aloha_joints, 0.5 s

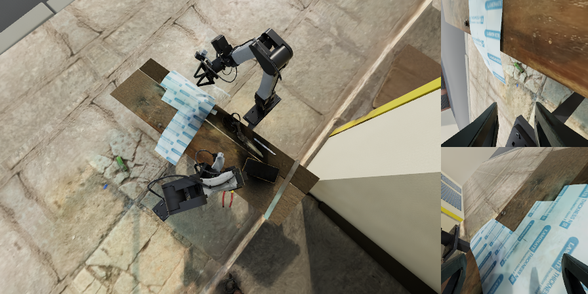R joints -2 95 35 8 -68 -10, 306 -165 126, 27 92 -29, 68 -39 -62, 92. L joints -118 103 52 -75 -36 -57, 11 125 87, 74 14 -66, -63 -21 -75, 38. Camera -110 132 1077, 12 -14 -98, -72 -69 1
[-2.065, 1.794, 0.911, -1.312, -0.622, -0.986, 0.39, -0.034, 1.652, 0.605, 0.142, -1.186, -0.168, 0.94]

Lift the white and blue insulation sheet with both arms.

[-1.971, 1.774, 0.775, -1.200, -0.720, -0.993, 0.38, -0.184, 1.922, 0.718, 0.461, -1.316, 0.222, 0.95]
